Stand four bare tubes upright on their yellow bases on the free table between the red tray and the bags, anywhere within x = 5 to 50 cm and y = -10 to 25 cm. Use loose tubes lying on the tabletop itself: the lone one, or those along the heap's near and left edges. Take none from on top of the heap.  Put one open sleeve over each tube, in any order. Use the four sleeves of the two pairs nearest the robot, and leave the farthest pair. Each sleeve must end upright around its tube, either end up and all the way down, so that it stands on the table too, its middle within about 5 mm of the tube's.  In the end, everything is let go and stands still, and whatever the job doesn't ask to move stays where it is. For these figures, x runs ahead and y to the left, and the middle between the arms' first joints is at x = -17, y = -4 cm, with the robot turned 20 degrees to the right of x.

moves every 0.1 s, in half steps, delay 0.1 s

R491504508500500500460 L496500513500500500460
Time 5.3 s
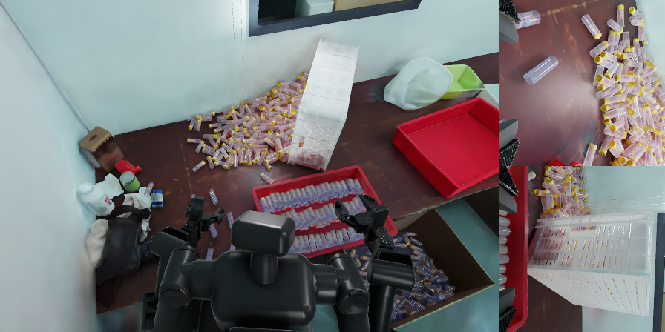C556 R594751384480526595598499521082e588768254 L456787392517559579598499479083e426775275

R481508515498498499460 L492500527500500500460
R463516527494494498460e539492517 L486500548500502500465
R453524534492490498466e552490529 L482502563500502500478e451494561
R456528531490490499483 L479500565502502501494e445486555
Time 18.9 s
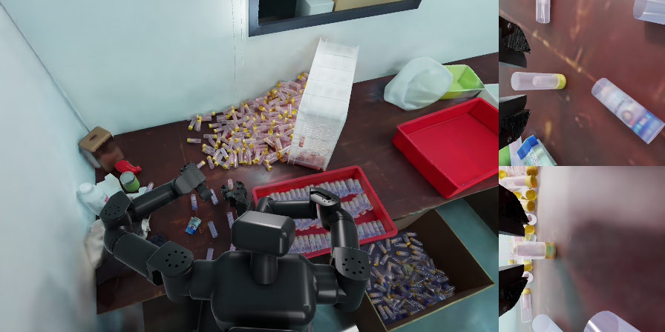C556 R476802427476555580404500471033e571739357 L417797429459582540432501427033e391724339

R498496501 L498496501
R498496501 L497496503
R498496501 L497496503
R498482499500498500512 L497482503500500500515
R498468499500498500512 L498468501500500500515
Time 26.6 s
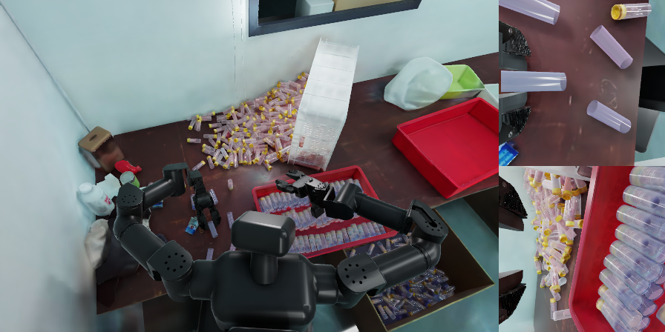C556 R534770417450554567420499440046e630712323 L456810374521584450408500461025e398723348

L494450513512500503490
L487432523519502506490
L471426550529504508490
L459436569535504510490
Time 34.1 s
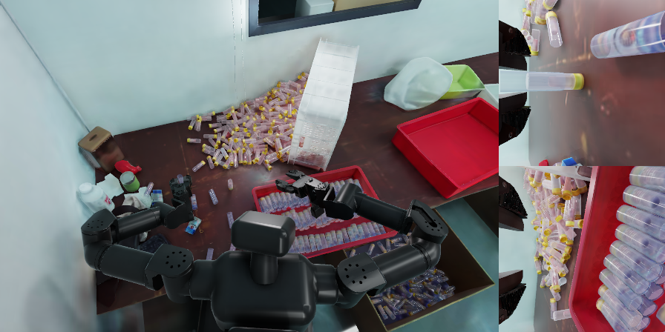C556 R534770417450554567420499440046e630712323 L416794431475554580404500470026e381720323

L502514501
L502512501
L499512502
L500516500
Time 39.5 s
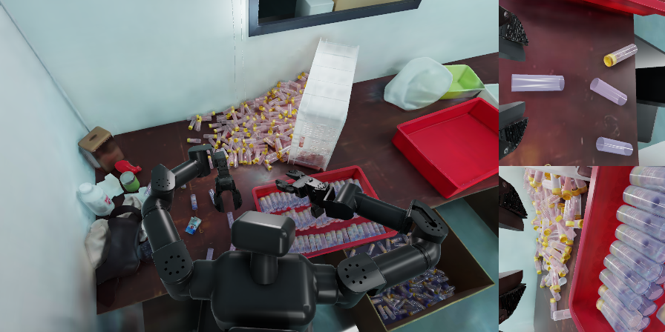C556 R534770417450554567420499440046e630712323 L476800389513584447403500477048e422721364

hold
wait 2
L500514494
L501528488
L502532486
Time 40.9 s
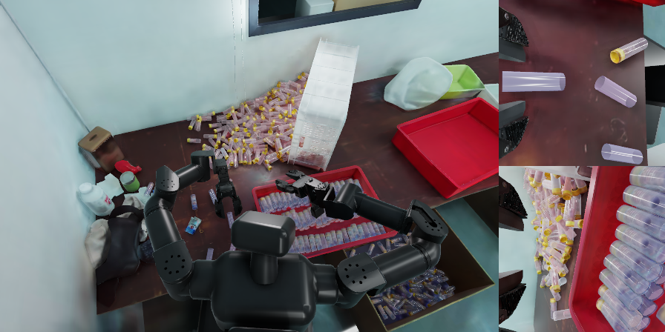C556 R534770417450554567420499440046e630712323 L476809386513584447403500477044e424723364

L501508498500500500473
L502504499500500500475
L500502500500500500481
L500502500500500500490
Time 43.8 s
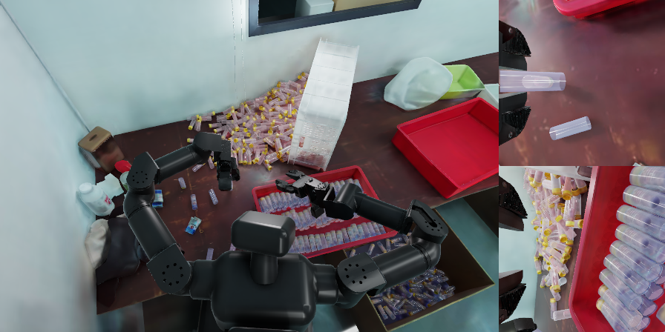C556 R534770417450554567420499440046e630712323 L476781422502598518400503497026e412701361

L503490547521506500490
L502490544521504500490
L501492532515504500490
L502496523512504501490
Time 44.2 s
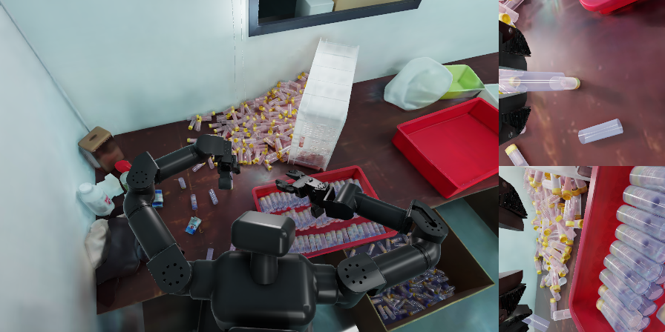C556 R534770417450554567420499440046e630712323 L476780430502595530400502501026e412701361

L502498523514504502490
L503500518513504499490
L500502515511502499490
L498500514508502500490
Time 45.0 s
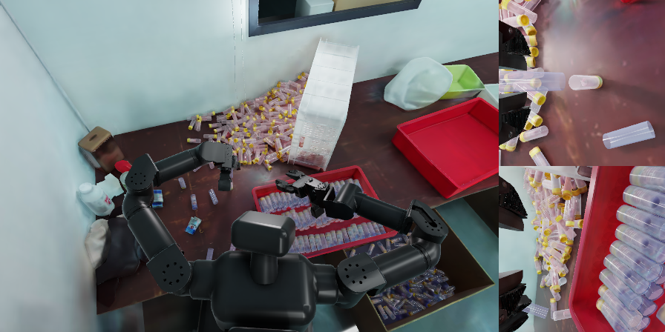C556 R534770417450554567420499440046e630712323 L476781437502590544400500504026e411703360

L501504502506502500490
hold
hold
hold
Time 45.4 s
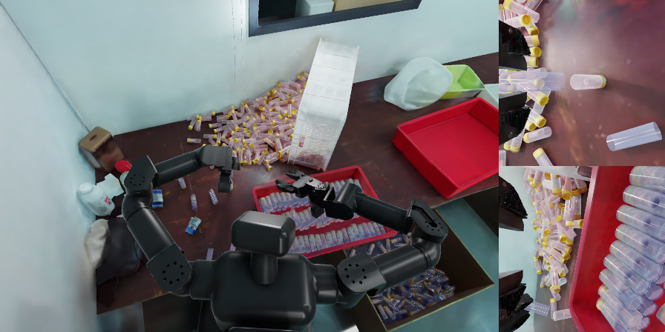C556 R534770417450554567420499440046e630712323 L476782438503588547400500505026e410704359

hold
L499504498
L499508498
L499514496
L499514496
L500510492
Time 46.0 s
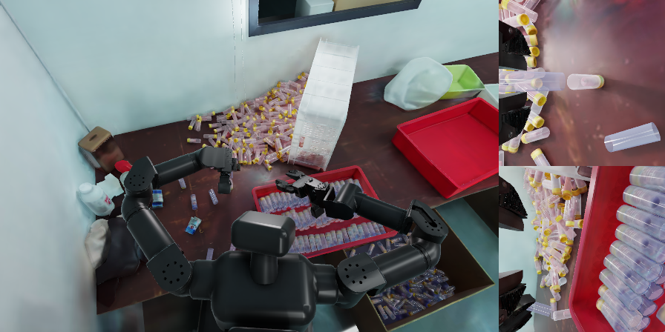C556 R534770417450554567420499440046e630712323 L476783437503588547400500505026e410705359

L499508487
L498506487
L498504487
L498502487
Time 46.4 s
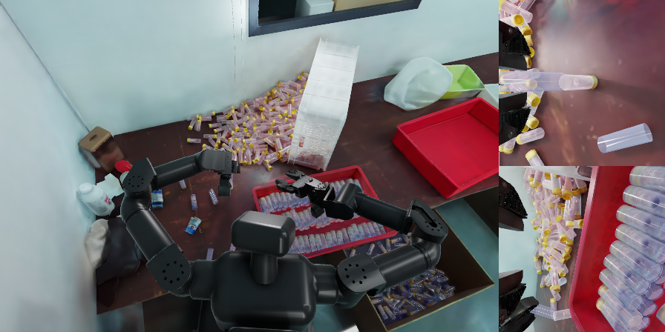C556 R534770417450554567420499440046e630712323 L476785435503588547400500505026e408706358

L499502489
L497502489506500500490
L497500489511500499490
L497504489506500500490
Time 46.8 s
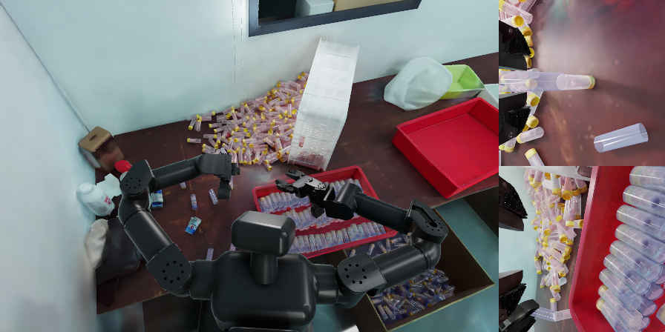C556 R534770417450554567420499440046e630712323 L476785433503586551400501506026e406707357

L498502491512500501490
L499502489521500500490
L501508484521500498490
L498510485521500500490
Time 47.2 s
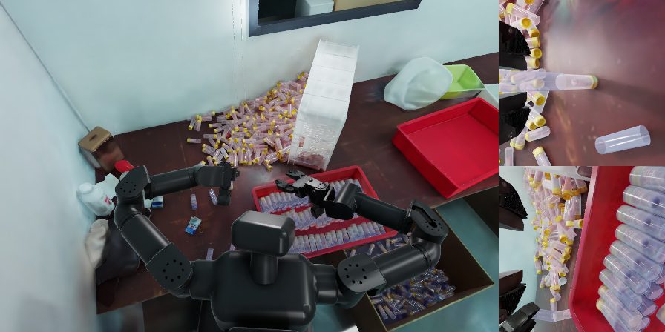C556 R534770417450554567420499440046e630712323 L476784431504579562400501505026e402710353

L498510487521500500490
L498512487521500500490
L498514487519500499490
L499516487519500499490
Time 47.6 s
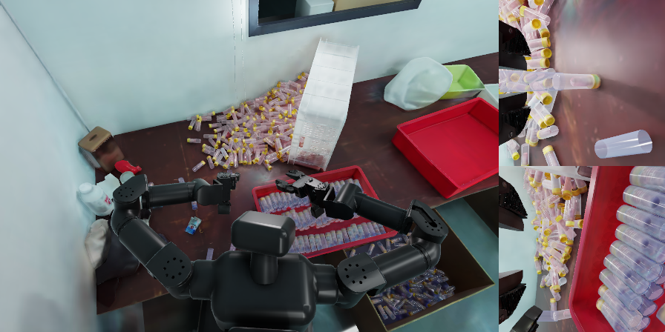C556 R534770417450554567420499440046e630712323 L476785430504569573400500506026e399714351

L498514491513500499490
L498512491
hold
hold
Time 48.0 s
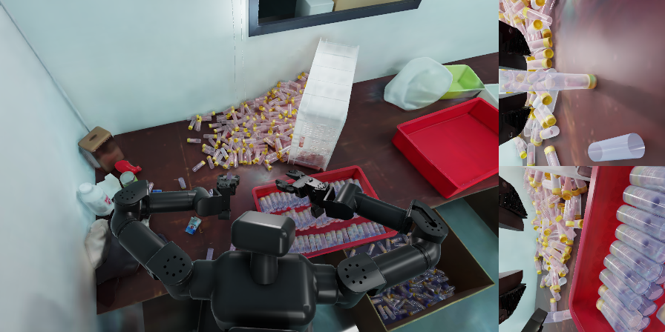C556 R534770417450554567420499440046e630712323 L476787429505563577400500506026e398718349

hold
L501508498506498500490
L501518498513498499490
L501536490511502499490
L498540491510500501490
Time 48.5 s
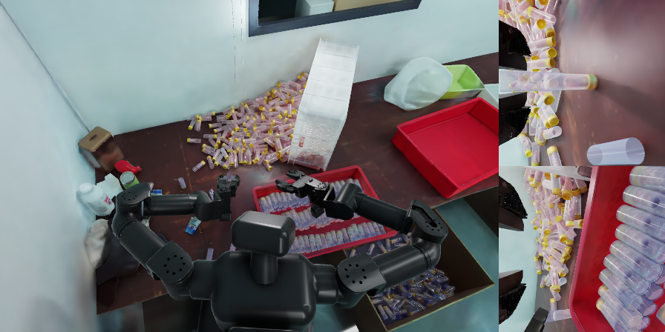C556 R534770417450554567420499440046e630712323 L476789429505558581400501505026e398720349

L497540495506500502490
L501536496
L500526500
L502516501
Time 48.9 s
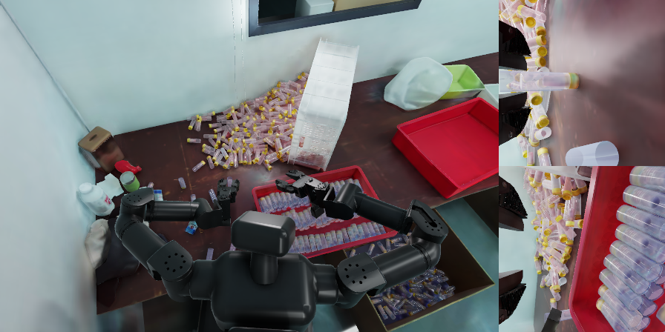C556 R534770417450554567420499440046e630712323 L475795428505555583400500506026e399725348

L502514499
L502512501
L502516501
L502514501
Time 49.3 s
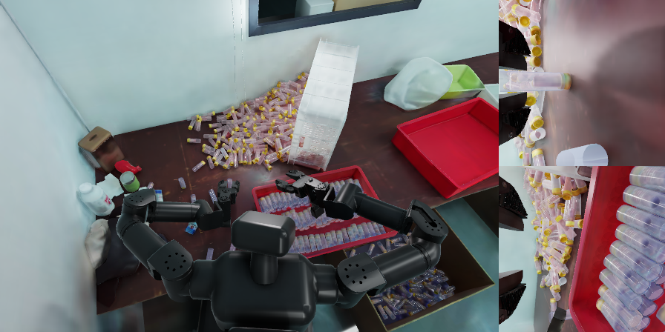C556 R534770417450554567420499440046e630712323 L475798428505555583400500506026e400726349

L501514498
L500514500
L502508501502500501519
L502504499500500500519
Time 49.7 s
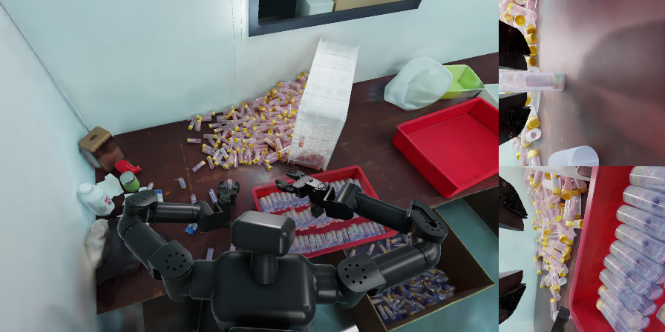C556 R534770417450554567420499440046e630712323 L475800428505555584400500506027e401727349

L501504498500500500515
L500502500500500500506
hold
hold
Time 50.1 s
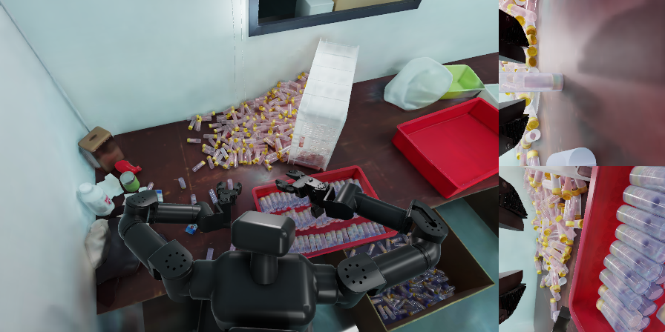C556 R534770417450554567420499440046e630712323 L476801428505554584400500506043e401728349

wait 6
L500486500
L500472500
L496440505498506501500
L494420507493514502500
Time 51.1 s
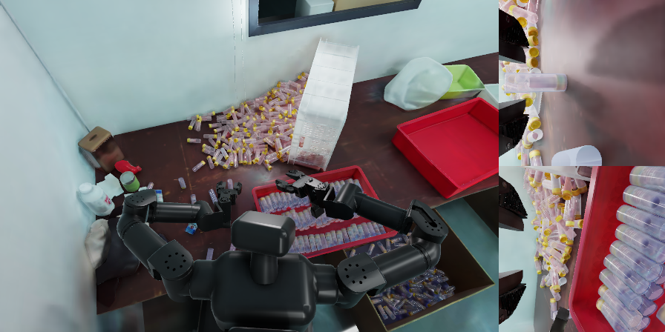C556 R534770417450554567420499440046e630712323 L476798427505556583400499507043e399725348

L473422523491520504500
L453438532490524505500
L435460540490520505500
L430476542493516504500
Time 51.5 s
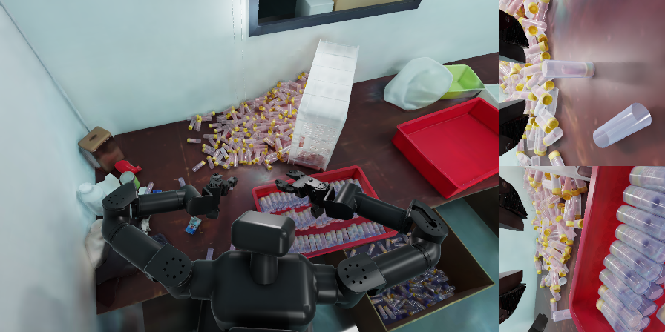C556 R534770417450554567420499440046e630712323 L470787430517564575403498524043e392713343

L435486540495514505500
L435492538492514506500
L433496537490516505500
L435494538495514505500
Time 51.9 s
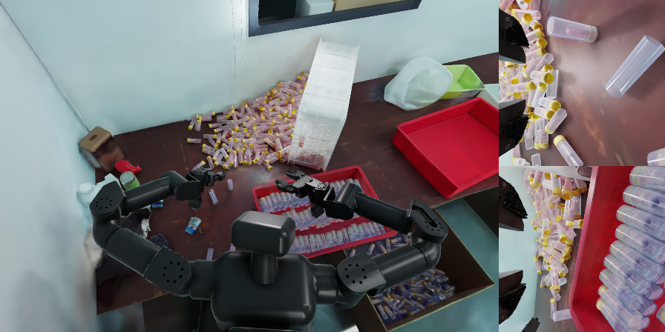C556 R534770417450554567420499440046e630712323 L458786437525570567407498537043e388708339

L436504536494514507500
L436516534490518505500
L441516533492516506500
L441518533492514506500e513506518
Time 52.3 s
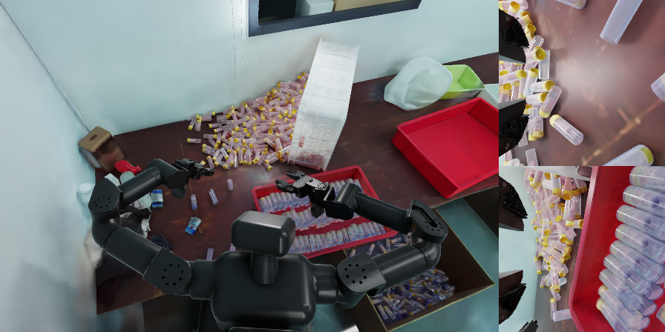C556 R534770417450554567420499440046e630712323 L446789443531575559413498549043e389706340

L443524532490516505500e518508524
L445524532492514506500
L467514520497508503500
L473514515497506503500
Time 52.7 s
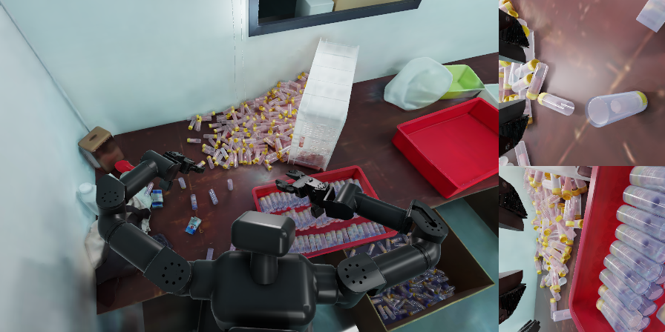C556 R534770417450554567420499440046e630712323 L436793449534579550419498558043e392706344

L475518514495510503500
L472516517495510503500
L478514512495508503500
L480512511497504503500
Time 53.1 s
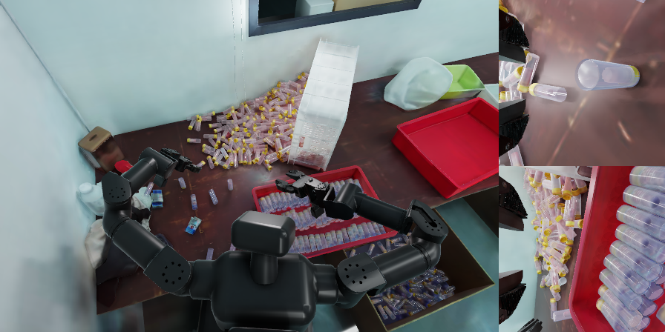C556 R534770417450554567420499440046e630712323 L431796451537581545423500564043e395707347

L485510508499504504500
L490506505
L494506507498504501500
L494508507
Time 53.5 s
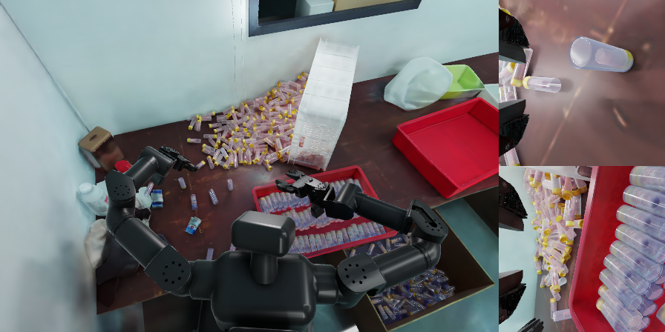C556 R534770417450554567420499440046e630712323 L429798452537583543425500566043e398708350

L492510506498504501500
L493512504498506501500
L495506505
L497504503
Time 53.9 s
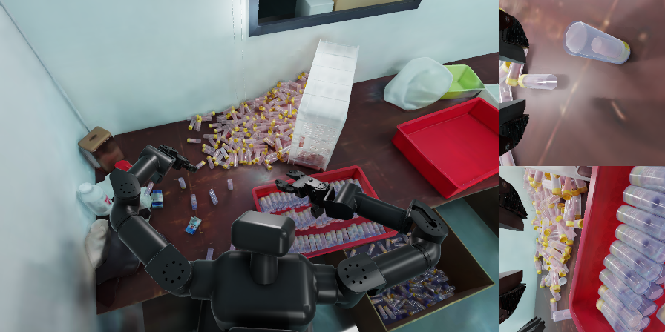C556 R534770417450554567420499440046e630712323 L428799453538584540427501568043e400709352

hold
hold
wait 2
L505512504
L509526507
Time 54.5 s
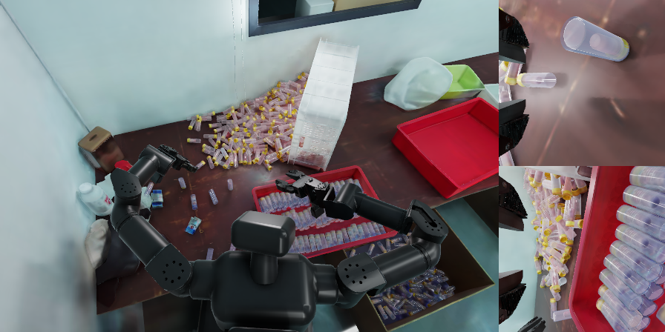C556 R534770417450554567420499440046e630712323 L428800454538584540427500568043e401709352

L511532505
L509526507
L507520506
L505516505
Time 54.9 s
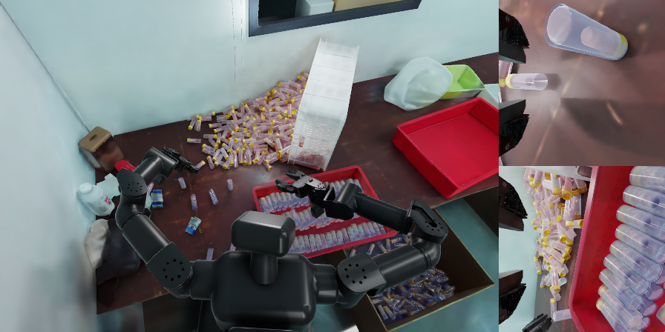C556 R534770417450554567420499440046e630712323 L429806455537584540427500569043e403712354

L503514505
L503510503
L505510504500500500491
L505510504500500500491
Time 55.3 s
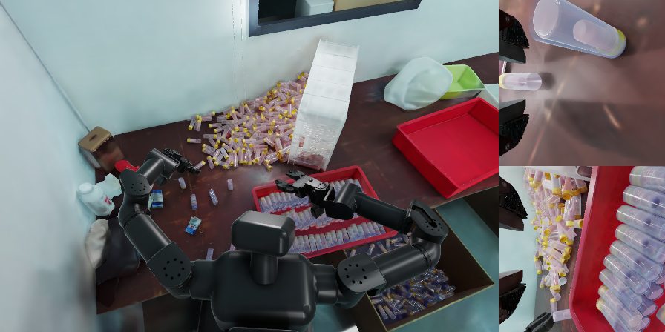C556 R534770417450554567420499440046e630712323 L430809456537584540427500568042e405714355

L505510504500500500493
L501506502500500500473
L502502501501500498475
L502498501501500498481
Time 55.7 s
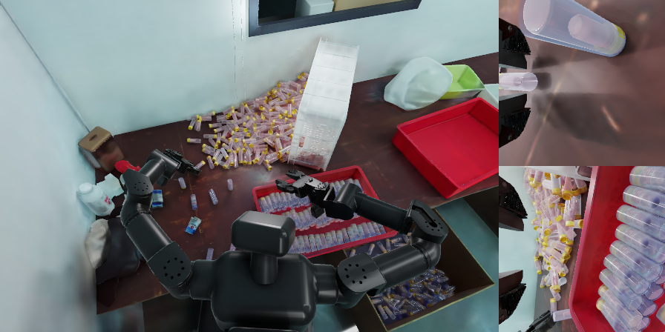C556 R534770417450554567420499440046e630712323 L430810456537584539427500569025e406715356

L500498500500500500490
L498498499500500500490
L498498499500500500490
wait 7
L495494496499498498490
L490490491
L487464486491492487490
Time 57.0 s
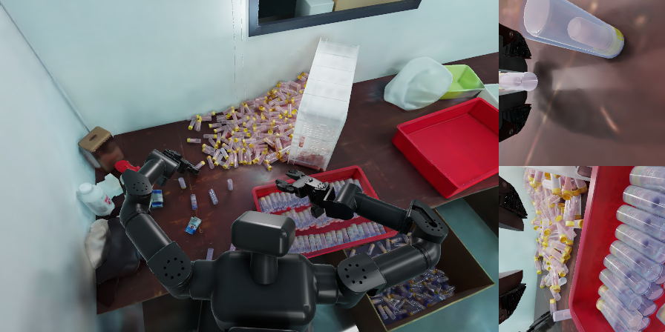C556 R534770417450554567420499440046e630712323 L430810455538584539427501568021e405714356

L486440484484486477490
L485412494481484474490
L488402497481484474490
L504412485480482476490
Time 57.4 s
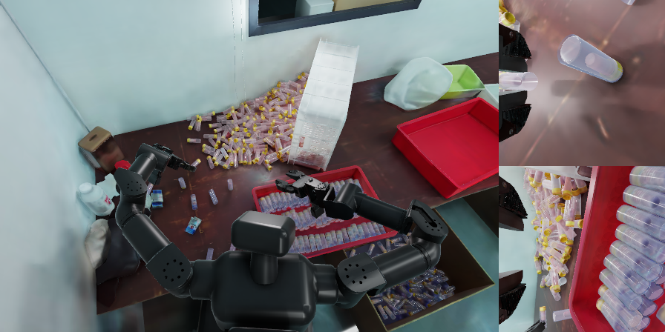C556 R534770417450554567420499440046e630712323 L427795451550581531423525559021e403709354

L514428465478482475490
L523454448479488477490
L527472443482490482490
L530482440484490485490
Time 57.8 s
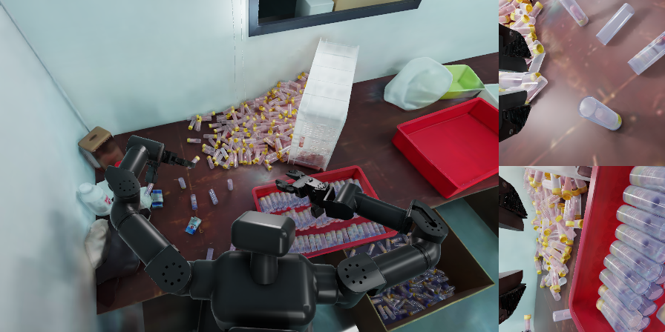C556 R534770417450554567420499440046e630712323 L431785440559577524423545545021e400705351

L530488440484490485490
L530496438482492484490
L533500437482492484490
L530508438481492486490
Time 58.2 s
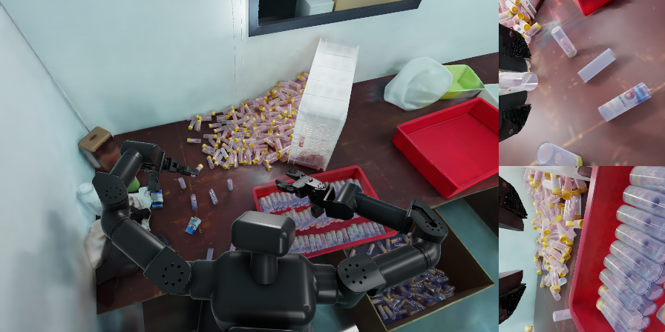C556 R534770417450554567420499440046e630712323 L437784427566573518426558533021e393704345

L529518435481492486490
L531522436481492486490
L518514457486494492490
L516510467481494488490
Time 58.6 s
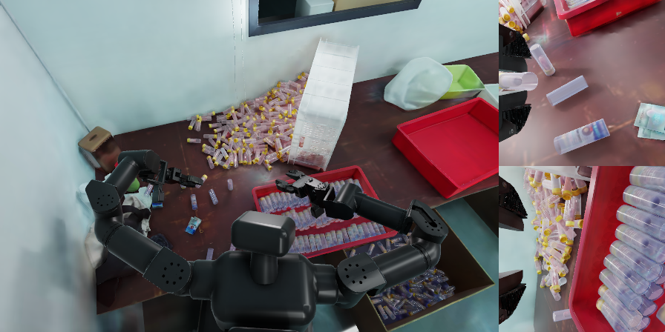C556 R534770417450554567420499440046e630712323 L442787417570570513429567522021e390707341

L519512464474490482490
L511514476458472488490
L502508492446456493490
L501500504434442491490
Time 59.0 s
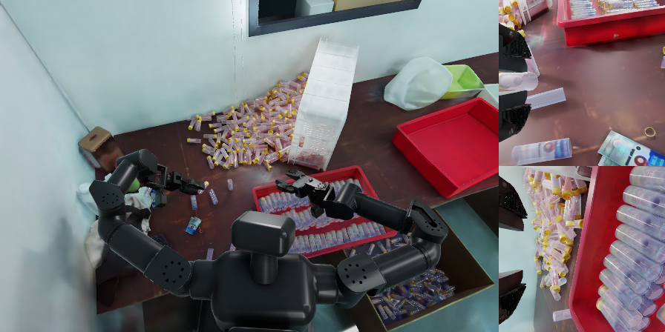C556 R534770417450554567420499440046e630712323 L445788411575565508435576494021e391709343

L496506499423434493490
L496506501421432494490
L489502501427438494490
L487502496411426491490e467478462
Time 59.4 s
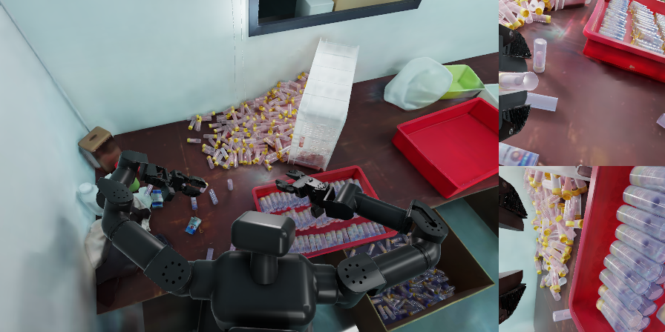C556 R534770417450554567420499440046e630712323 L446788412576565509447569450021e393709344

L485504494407422492490e462476452
L490502485406424488490e462474450
L502504478426452483490e487496482
L508508486457482482490
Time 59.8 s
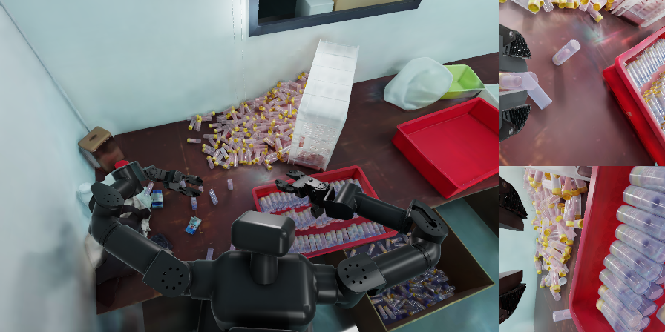C556 R534770417450554567420499440046e630712323 L444789412575565508484530406021e388706339

L502526499465490484490
L501536498466492486490
L502530499479496492490
L502524499489498495490
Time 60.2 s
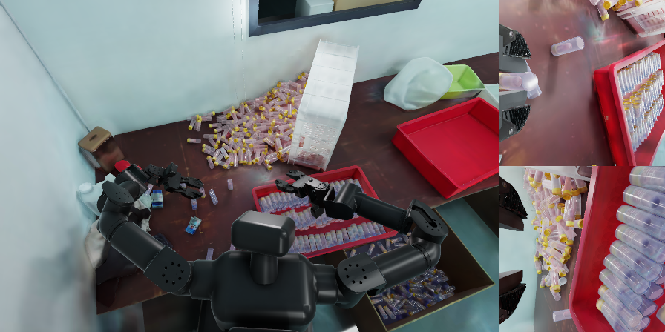C556 R534770417450554567420499440046e630712323 L445792411582557499494507400021e392711343

L502520501493498496490
L500520500494500498490
L501516498494500498490
L502512501
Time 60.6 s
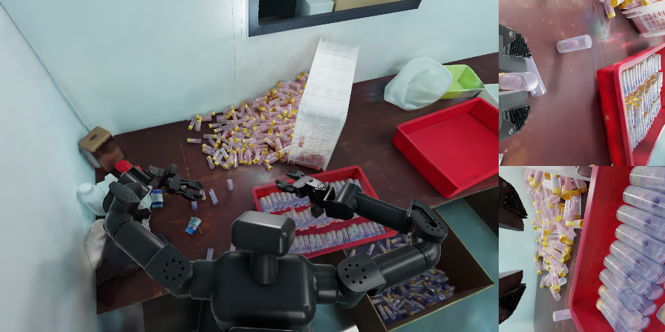C556 R534770417450554567420499440046e630712323 L445796411583555497495502400021e394716345

L502514499
L502514501
L502512501
L502506501
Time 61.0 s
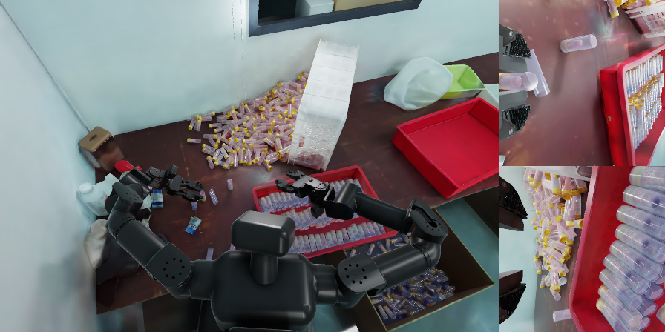C556 R534770417450554567420499440046e630712323 L445799411584555497495501400021e395718346

L502504499
L501504496
L501504496
L501504498
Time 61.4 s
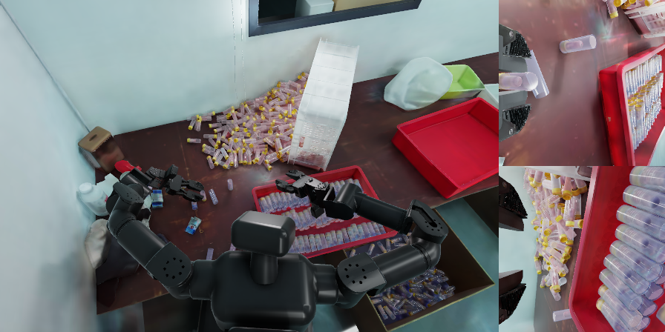C556 R534770417450554567420499440046e630712323 L445799411584555497495501400021e395718346

L499504498
L499504498
L499504498
L499504498
L499504498
L501504498
L501504498
L501504498498500499514
L501504498498500499514
L501502498498500499511
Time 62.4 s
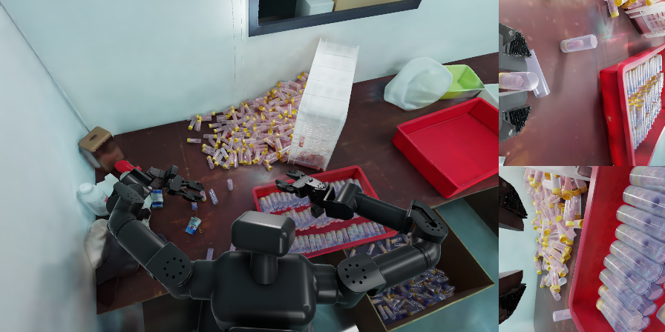C556 R534770417450554567420499440046e630712323 L445799411584555496495500400026e396718346

L501496502500500500505
L503496503
L503496503
L503496503
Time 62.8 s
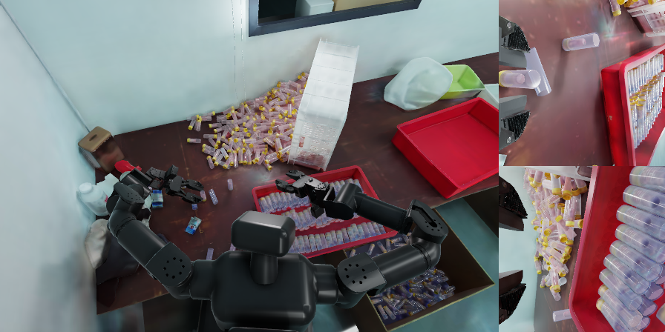C556 R534770417450554567420499440046e630712323 L444800411584555496495500400033e396718346

L503496503
L503482503502500501515
L503468503502502501515
L501440502504510499511
L501422498506520502505
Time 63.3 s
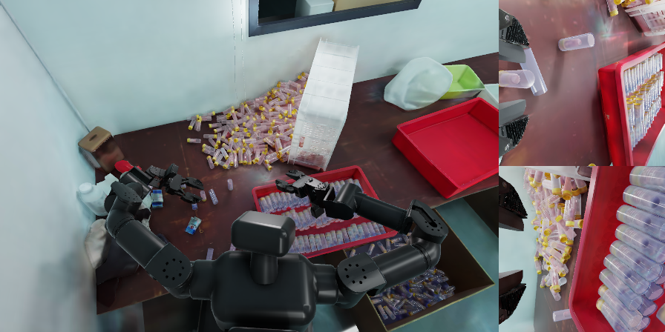C556 R534770417450554567420499440046e630712323 L445796410583555494493500400045e395715346

L505434489509528505500
L509452477511532505500
L514482458509536505500
L514498450509538505500
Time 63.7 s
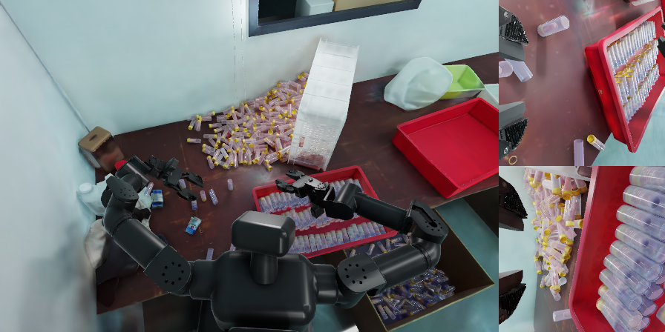C556 R534770417450554567420499440046e630712323 L445786405578559480472504404048e394710347

L516508444509538507500
L515510442509536507500e497502497
L516508444509536507500e495500495
L515506446509536505500
